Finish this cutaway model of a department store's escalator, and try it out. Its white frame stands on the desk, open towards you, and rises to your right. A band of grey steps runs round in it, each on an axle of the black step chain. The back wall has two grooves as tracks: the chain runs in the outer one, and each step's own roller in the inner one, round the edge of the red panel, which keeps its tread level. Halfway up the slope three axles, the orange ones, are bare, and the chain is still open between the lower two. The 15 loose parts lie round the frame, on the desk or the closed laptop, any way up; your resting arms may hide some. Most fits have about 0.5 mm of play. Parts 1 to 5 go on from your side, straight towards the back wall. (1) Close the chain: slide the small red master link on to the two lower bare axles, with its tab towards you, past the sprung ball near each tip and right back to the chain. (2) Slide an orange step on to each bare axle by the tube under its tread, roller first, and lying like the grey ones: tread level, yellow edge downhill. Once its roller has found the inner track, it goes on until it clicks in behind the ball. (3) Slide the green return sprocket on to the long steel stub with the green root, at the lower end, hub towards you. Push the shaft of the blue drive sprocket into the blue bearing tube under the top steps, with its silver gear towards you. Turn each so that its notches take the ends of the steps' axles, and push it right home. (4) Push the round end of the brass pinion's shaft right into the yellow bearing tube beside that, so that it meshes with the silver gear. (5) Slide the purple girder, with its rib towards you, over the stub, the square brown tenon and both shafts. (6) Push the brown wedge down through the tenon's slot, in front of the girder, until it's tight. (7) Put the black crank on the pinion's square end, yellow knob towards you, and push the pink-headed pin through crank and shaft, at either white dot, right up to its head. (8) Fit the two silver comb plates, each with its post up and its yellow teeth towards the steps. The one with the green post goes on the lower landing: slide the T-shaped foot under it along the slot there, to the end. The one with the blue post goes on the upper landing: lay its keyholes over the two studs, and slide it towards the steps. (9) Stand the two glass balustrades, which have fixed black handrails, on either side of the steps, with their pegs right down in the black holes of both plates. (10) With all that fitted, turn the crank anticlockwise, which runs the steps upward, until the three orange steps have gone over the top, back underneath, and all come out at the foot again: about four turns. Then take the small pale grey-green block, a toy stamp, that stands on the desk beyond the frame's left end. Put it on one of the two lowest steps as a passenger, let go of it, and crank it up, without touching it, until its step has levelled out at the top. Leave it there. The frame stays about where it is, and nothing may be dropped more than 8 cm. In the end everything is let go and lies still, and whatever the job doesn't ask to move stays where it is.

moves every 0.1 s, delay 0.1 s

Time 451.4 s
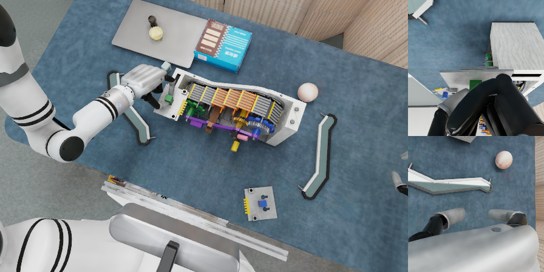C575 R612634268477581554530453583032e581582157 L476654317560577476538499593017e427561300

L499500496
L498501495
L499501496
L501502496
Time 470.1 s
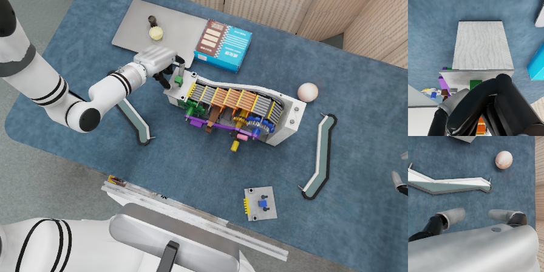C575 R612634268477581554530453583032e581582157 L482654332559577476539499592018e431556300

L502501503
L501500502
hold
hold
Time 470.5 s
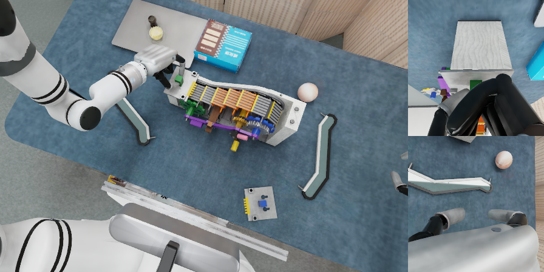C575 R612634268477581554530453583032e581582157 L482654332559577475539499592018e431556300

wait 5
L501501501500500500517
L501501501500500500517
L501501501500500500513
L501501500500500500505
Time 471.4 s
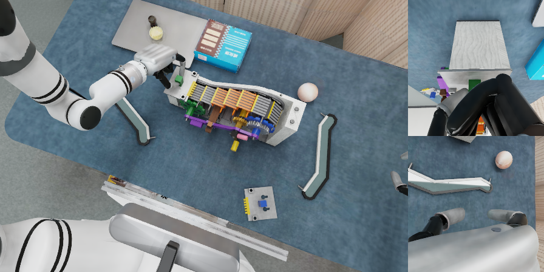C575 R612634268477581554530453583032e581582157 L482654333559577476539499592024e431556300

hold
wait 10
Re510490505
Re520480511
Re523476515
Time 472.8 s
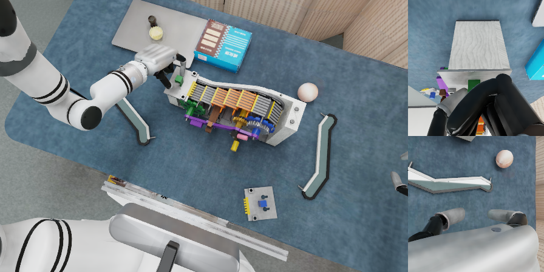C575 R611634268477581554530453583032e584579159 L483654333559577476539499592024e432556300

Re524476519
R502500499e525475523
R504501498e526473528
R507501496e526474532
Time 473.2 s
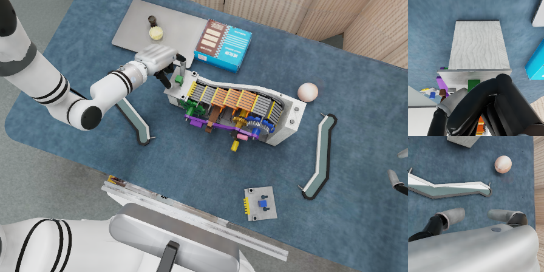C575 R609633269474580554529453583032e591572165 L483654333559577476539499592024e432556300

R509500495499502497500e524475535
R511499495499502497500e523477538
R511499495499502497500e521479542
R511499495499502497500e520481547
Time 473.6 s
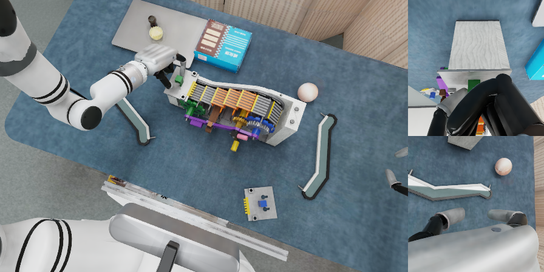C575 R609634269473580554529453583032e597566175 L483654333560577476539499592024e432556300

R510498496499502497500e519483551
R509498496499502497500
R508497497499501497500
R505498498e508493526
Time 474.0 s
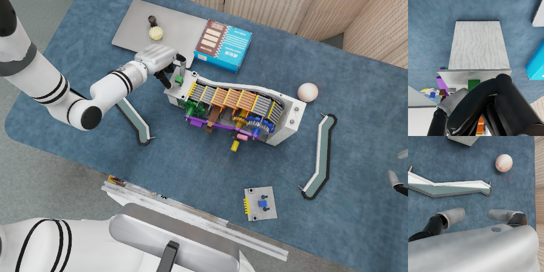C575 R611634269475580554530453583032e600563183 L483654333560577476539499592024e432556300

R504498498e508494525
R506497497
R506498498
R503499499
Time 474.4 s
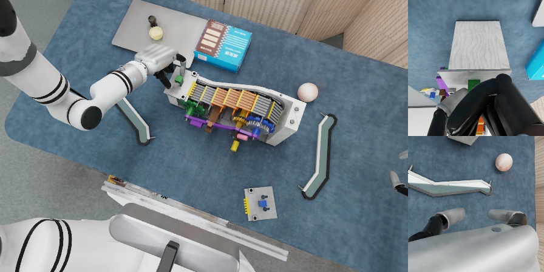C575 R611634268476581554530453583032e601562186 L483654333560577476539499592024e432556300

R502499499
hold
hold
hold
